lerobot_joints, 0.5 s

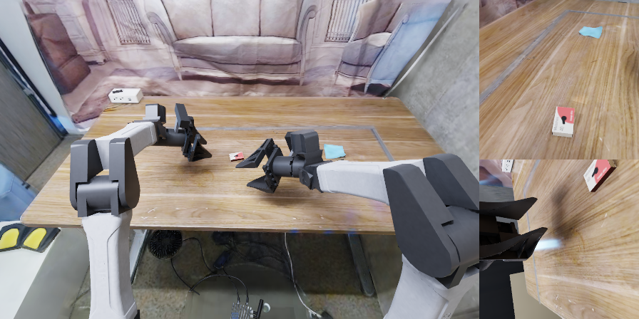R joints 18 110 64 12 -38 64, 401 23 119, 43 79 -44, -16 -41 -90, 74. L joints 5 138 111 -27 63 52, 555 161 77, 33 -87 -36, -94 -35 -2, 67. Camera -14 25 626, 69 2 -73, 2 -100 -1
{"right_j1.pos": 18.0, "right_j2.pos": 110.0, "right_j3.pos": 64.3, "right_j4.pos": 12.1, "right_j5.pos": -38.2, "right_j6.pos": 64.3, "right_grip.pos": 100, "left_j1.pos": 4.7, "left_j2.pos": 138.1, "left_j3.pos": 111.0, "left_j4.pos": -27.5, "left_j5.pos": 63.3, "left_j6.pos": 52.4, "left_grip.pos": 91}

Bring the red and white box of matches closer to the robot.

{"right_j1.pos": 19.0, "right_j2.pos": 114.2, "right_j3.pos": 62.0, "right_j4.pos": 18.3, "right_j5.pos": -39.9, "right_j6.pos": 67.5, "right_grip.pos": 100, "left_j1.pos": 4.4, "left_j2.pos": 141.1, "left_j3.pos": 113.2, "left_j4.pos": -30.4, "left_j5.pos": 64.4, "left_j6.pos": 54.2, "left_grip.pos": 92}
